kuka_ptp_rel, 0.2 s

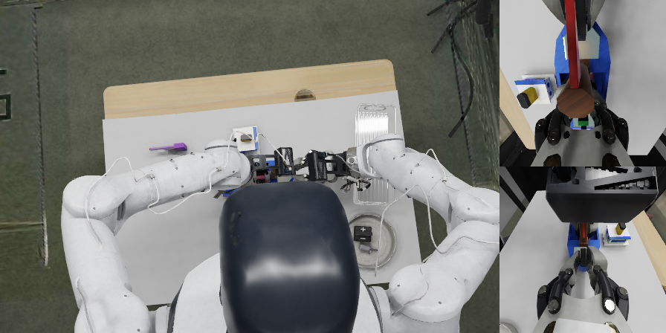R joints -42 -47 -3 -62 -73 -36 -43, 321 -95 99, -1 94 -34, 100 1 -1, 11. L joints 26 -73 14 -78 41 -16 -39, 320 -13 63, 0 -34 -94, -100 0 0, 8. Camera 93 29 1625, 16 -1 -99, -9 -100 0

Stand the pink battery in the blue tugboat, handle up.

R: GRIP(0.0)
L: PTP_REL {A1 0.50, A2 -0.66, A3 0.24, A4 1.37, A5 0.41, A6 -0.18, A7 0.75}
L: GRIP(0.0)
